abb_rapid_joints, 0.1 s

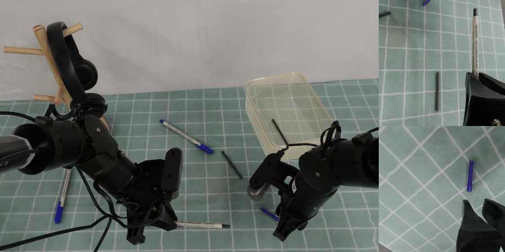R joints 33 107 -48 5 30 -23, 251 -134 48, 2 3 -100, 77 -64 -1, 20. L joints -21 104 -52 -40 53 99, 228 90 104, -22 -49 -84, -97 9 21, 8. Camera 35 38 641, 60 2 -80, -1 -100 -4
T_ROB_R: MoveAbsJ [32.7,107.1,-48.0,5.3,30.2,-22.9], vmax, fine, tool0;
T_ROB_R: g_MoveTo 20.1;
T_ROB_L: MoveAbsJ [-21.4,103.7,-52.1,-40.3,52.8,99.1], vmax, fine, tool0;
T_ROB_L: g_MoveTo 7.7;

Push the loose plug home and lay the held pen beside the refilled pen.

T_ROB_R: MoveAbsJ [32.4,107.0,-47.1,5.4,28.8,-23.8], vmax, fine, tool0;
T_ROB_R: g_MoveTo 19.8;
T_ROB_L: g_MoveTo 0.0;
